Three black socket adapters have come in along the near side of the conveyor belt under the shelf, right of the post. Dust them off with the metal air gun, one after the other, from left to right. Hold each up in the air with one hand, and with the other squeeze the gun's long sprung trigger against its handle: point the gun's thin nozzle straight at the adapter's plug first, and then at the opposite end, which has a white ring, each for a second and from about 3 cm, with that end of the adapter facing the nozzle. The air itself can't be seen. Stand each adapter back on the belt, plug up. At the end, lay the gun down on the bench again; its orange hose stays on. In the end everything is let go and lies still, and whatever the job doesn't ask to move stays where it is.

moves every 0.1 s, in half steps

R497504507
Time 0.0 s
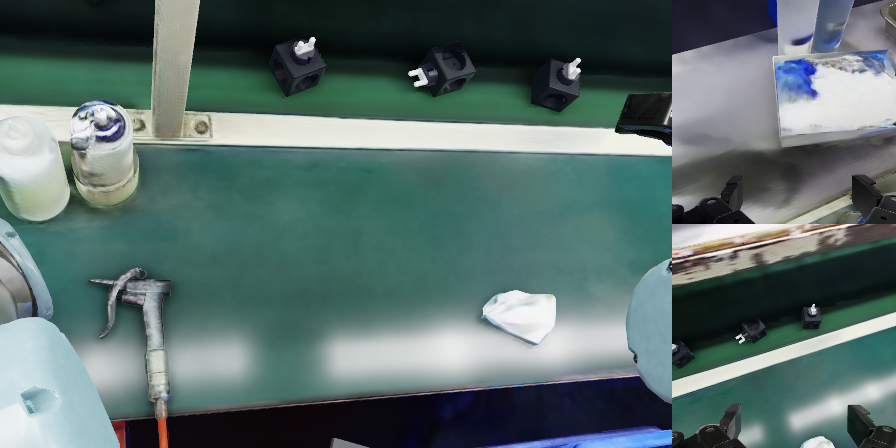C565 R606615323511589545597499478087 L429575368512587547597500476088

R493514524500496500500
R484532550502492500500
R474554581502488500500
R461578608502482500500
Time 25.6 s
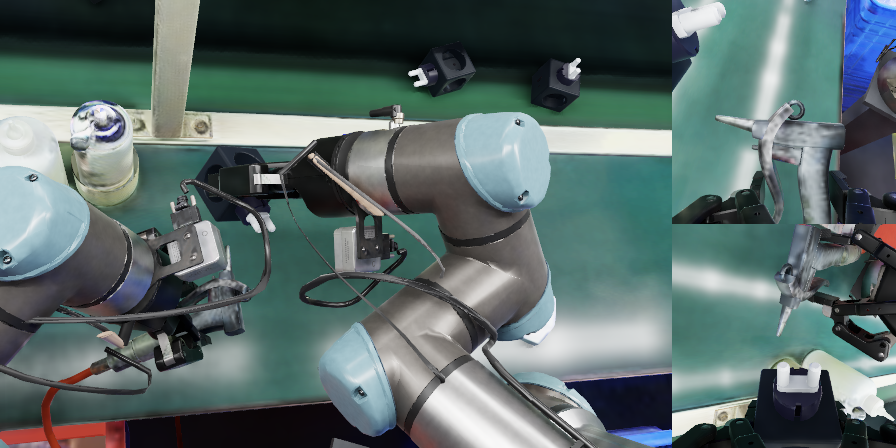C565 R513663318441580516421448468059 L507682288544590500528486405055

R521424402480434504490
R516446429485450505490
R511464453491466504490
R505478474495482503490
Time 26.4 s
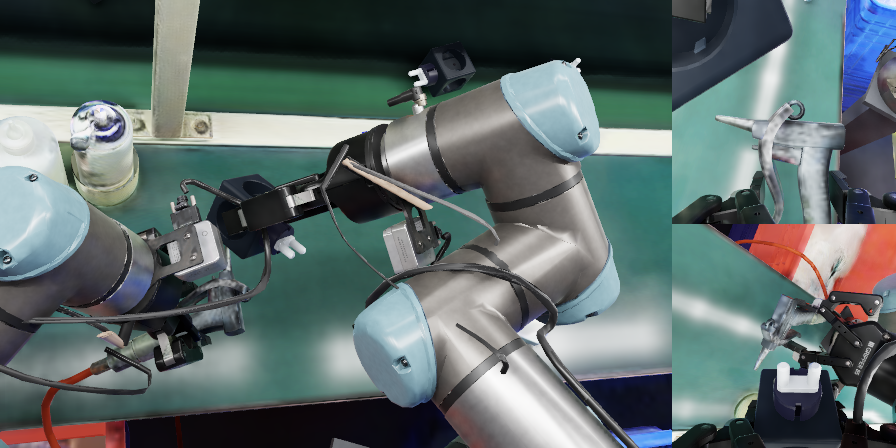C565 R515655308438579495432443454059 L507682288544590500528486405055

hold
hold
R500500500518476500490
R498502500537454503490
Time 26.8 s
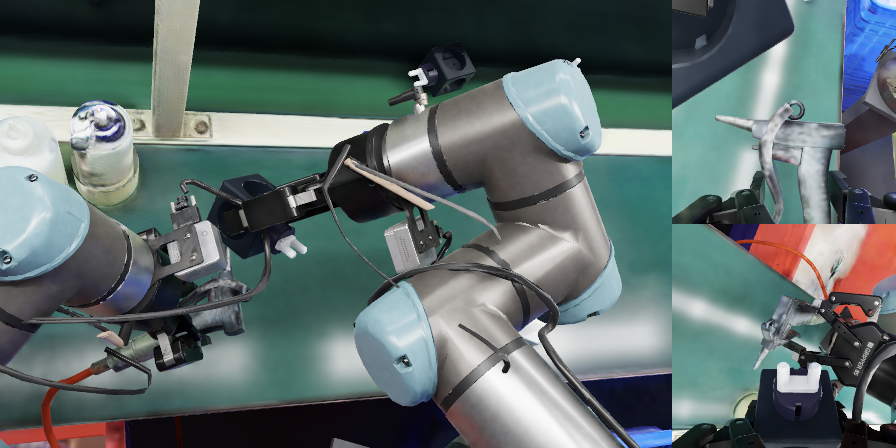C565 R515654308438578494433444451059 L507682288544590500528486405055

R498502500564420505490
R498502500585392507490
R500502500600372508490 L500500500509500502490
R500502500610362508490 L498500502518500507490
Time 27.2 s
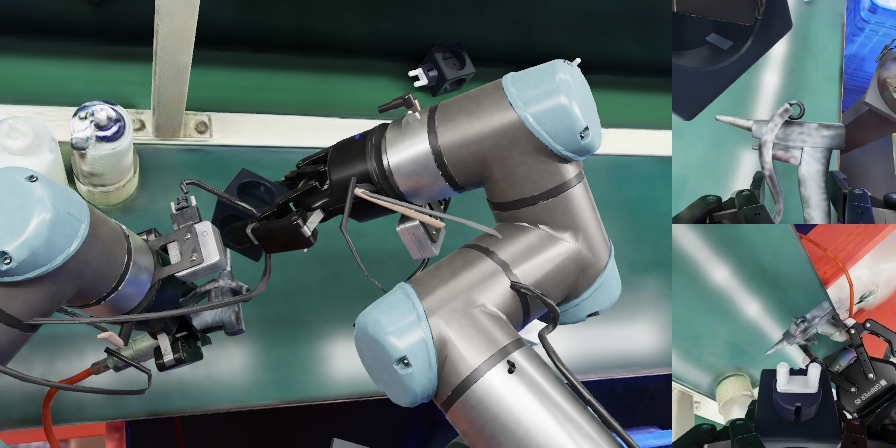C565 R515654308438578495462464415059 L507682288544590500528487405055

R500502500614356509490 L498500502533500512490
R500502500616352509490 L499502504544500516490
R500504500618348509490 L499502504553500518490
R500504500622346510490 L499500504558500517490
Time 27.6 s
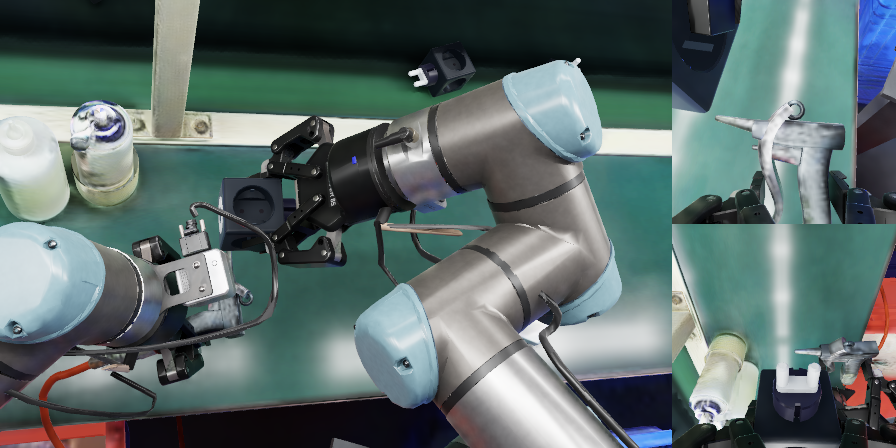C565 R515654308438579495516506402059 L507682288538591515528504404055

R500504500624342509490 L499498504561500518490
R500504500627338511490 L499498504561500518490
R500502500629334511490 L499498504561500518490
R500502500633330510490 L501496504563500518490
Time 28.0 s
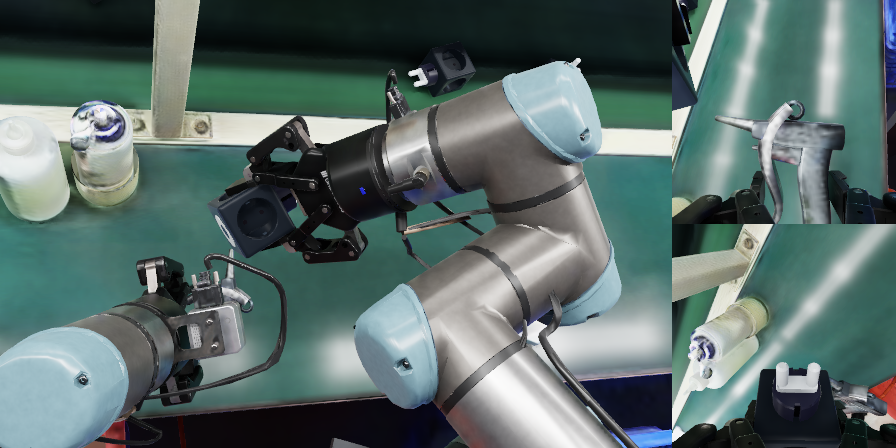C565 R515654308438579495563545437059 L506682289531587538526530408055

R500502498635328511490 L501494504563500518490
R500502498639324511490 L501494504563500518490
R500502500631332510490 L501494504563500518490
R500502500624342509490 L501494504563500520490
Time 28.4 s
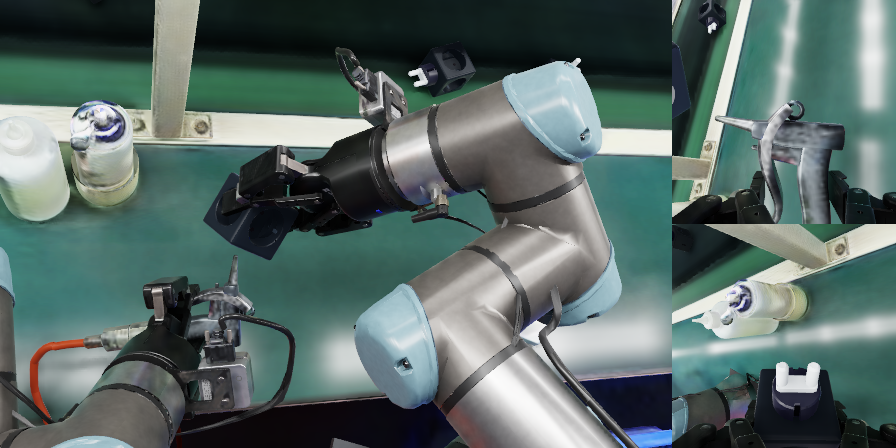C565 R515654308438579495579562503059 L506682290524577559523555420055

R500502500600374508490 L503494504557500517490
R500504500573406506490 L502494502552500516490
R500504500548438505490 L502494502537502511490
R500504500527464503490 L502496500524502507490
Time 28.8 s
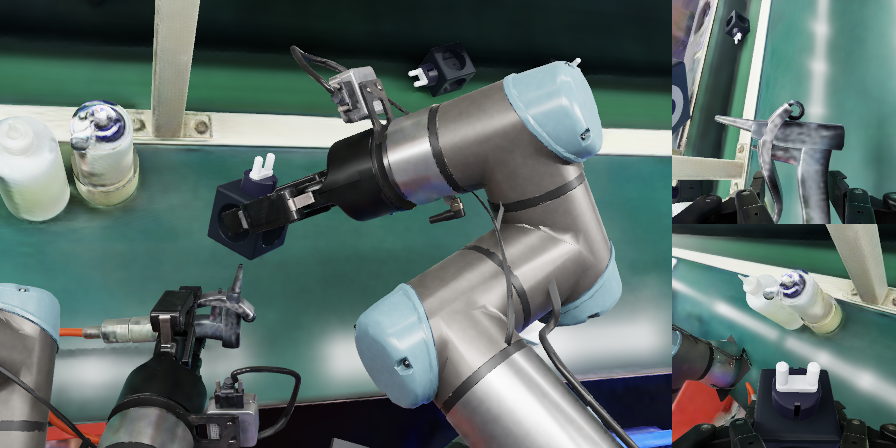C565 R515654308438579495565554554059 L506681290519564574519572433055

R500504500513482502490 L502496500513502503490
R500502500506492501490 L500498500506500501490
hold
hold
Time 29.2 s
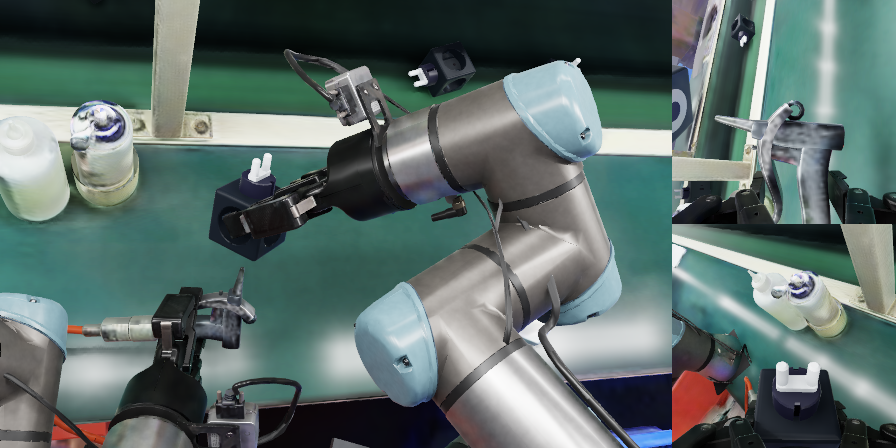C565 R515654308438578495561552560059 L506681290519561577518575436055

hold
hold
hold
hold
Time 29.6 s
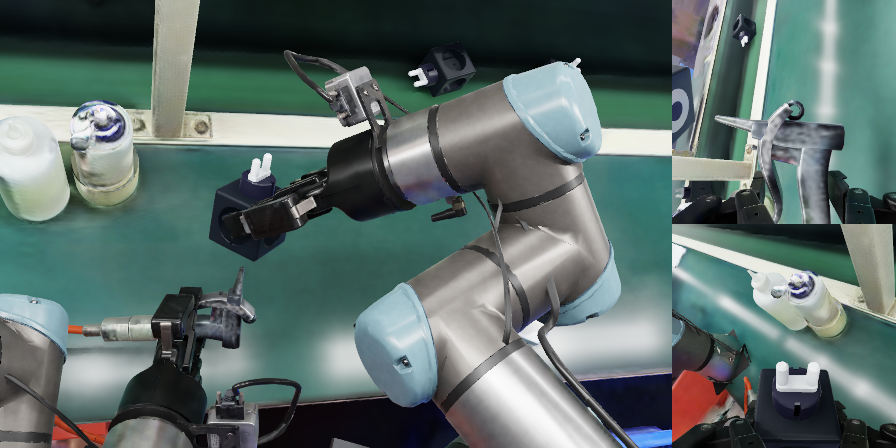C565 R515655308438578495561552560059 L506681290519561577518575436055

hold
hold
hold
hold
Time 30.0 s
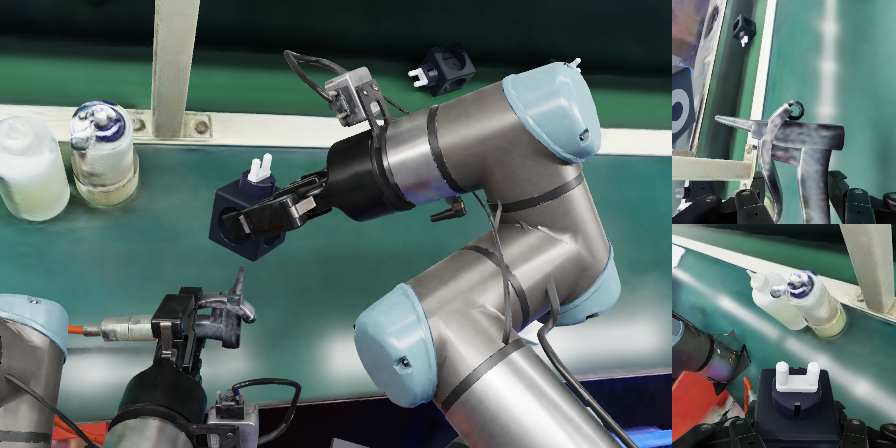C565 R515655308438578495561552559059 L506681290519561577518575436055

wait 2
R499502504
R498506519504500499490
R494512542508502500490
R490522573514504499490
R488530602520506500490
R488542631526508499490
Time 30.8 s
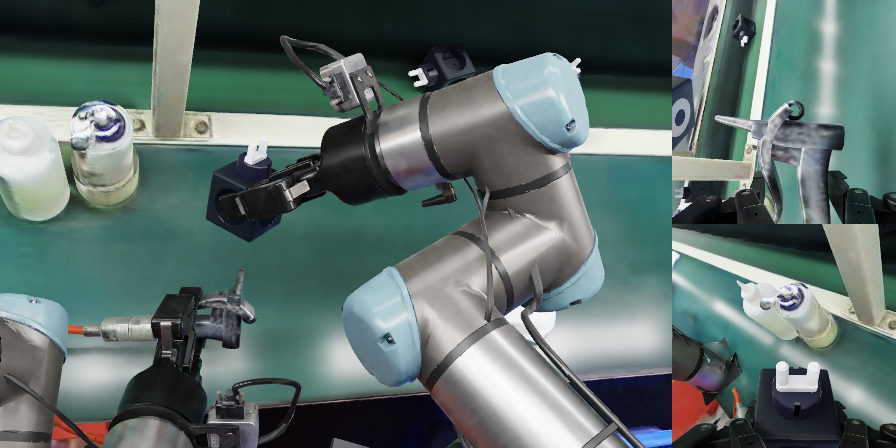C565 R514657315438579500562549561059 L506681290519561577518575436055

R491554655533510500490
R495566675536510499490
R502576689540512498490
R512588698542514496490
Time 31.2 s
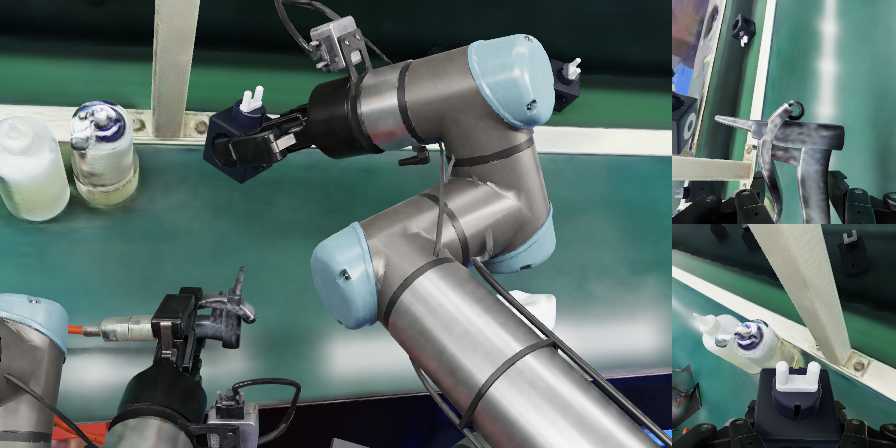C565 R513664335439578514565539565059 L506681290519561577518575436055

R523598702544516495490
R536606699544516495490
R547614690545518493490
R559618680544518493490
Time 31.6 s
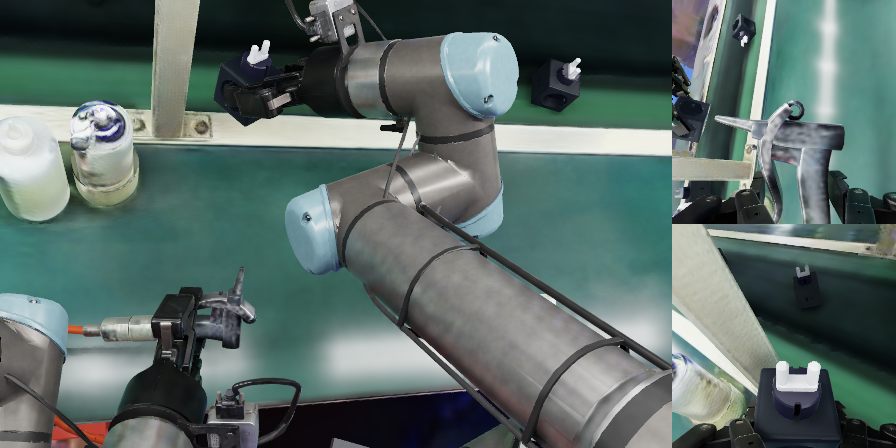C565 R517677359442575532570526566059 L506681290519561577518575436055

R568620666543518491490
R575618648541518492490
R579614629539518490490
R579606608535516491490
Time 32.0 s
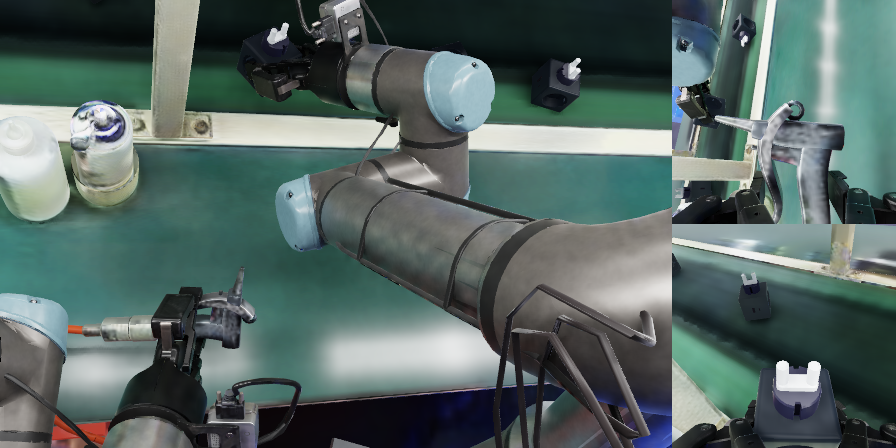C565 R525691378448570549576512564059 L506681290519561577518575436055

R575596589531516492490
R569584570527514492490
R557568552521512494490
R544550536515508495490
